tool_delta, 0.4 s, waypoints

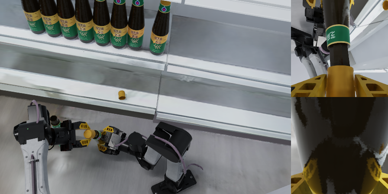R -93 1005 424, -91 18 37, 29 -35 89, 62. L -135 822 357, 75 57 34, -13 -38 91, 32. Camera 1108, 8 84 54, 100 -10 0

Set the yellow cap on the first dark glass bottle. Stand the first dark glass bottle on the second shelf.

R505500501501503499459 L505501517505516495468
